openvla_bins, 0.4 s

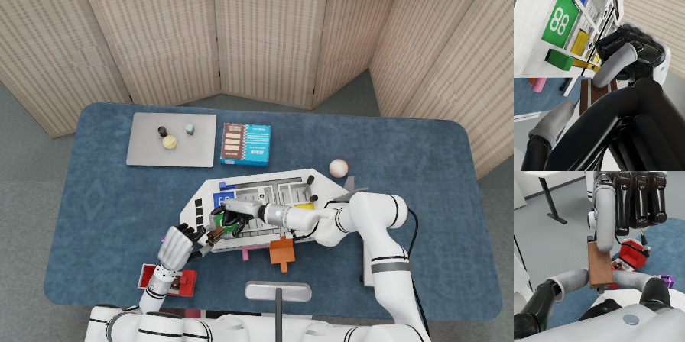R -106 171 1149, -65 76 0, -70 -59 39, 20, tips 3 99 120, -8 119 145, -14 80 85, -30 80 74, -46 82 67. L -124 180 1131, 90 -16 41, 14 -77 -62, 53, tips 10 88 132, 27 134 147, 22 86 74, 40 82 70, 57 84 61. Camera 1337, 1 -40 -92

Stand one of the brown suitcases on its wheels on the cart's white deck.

128 128 128 128 128 128 0 128 128 128 128 128 128 128 128 128 128 128 128 128 128 128 105 131 117 128 128 128 158 128 128 128 128 128 128 128 128 128 128 128 128 128 128 128
